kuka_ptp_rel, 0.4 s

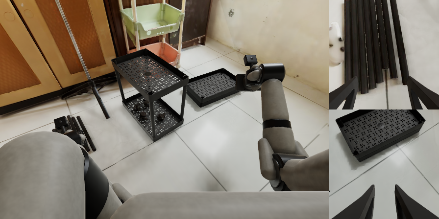R joints -13 5 10 -104 -2 70 -12, 658 -280 289, 71 -3 -71, -4 -100 0, 26. L joints 9 -8 41 -108 -21 53 -22, 470 467 123, 57 34 -75, 51 -86 -1, 63. Torso joints 16. Base. Camera 65 60 741, 70 0 -71, 0 -100 0

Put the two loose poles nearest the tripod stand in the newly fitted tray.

R: GRIP(27.4)
L: PTP_REL {A1 -4.93, A2 -6.25, A3 2.05, A4 16.32, A5 2.00, A6 -12.80, A7 12.58}
L: GRIP(65.2)
